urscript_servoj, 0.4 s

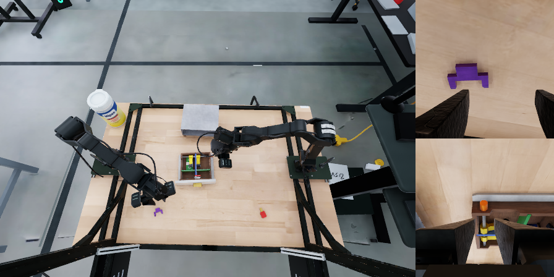R joints -8 106 69 -23 -4 -10, 49 -25 74, -2 49 -87, -100 -5 -1, 24. L joints -31 82 40 -28 13 -143, -187 238 60, -38 -16 -91, 33 -94 3, 43. Camera -243 14 920, 40 1 -92, 2 -100 0
servoj([-0.1329, 1.8554, 1.1974, -0.4053, -0.0730, -0.1805]) # right
rq_move(180) # right
servoj([-0.5370, 1.4301, 0.7013, -0.4926, 0.2207, -2.4904]) # left
rq_move(118) # left

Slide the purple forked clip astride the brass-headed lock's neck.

rq_move(179) # right
servoj([-0.5669, 1.3921, 0.5852, -0.3632, 0.2497, -2.5489]) # left
rq_move(122) # left
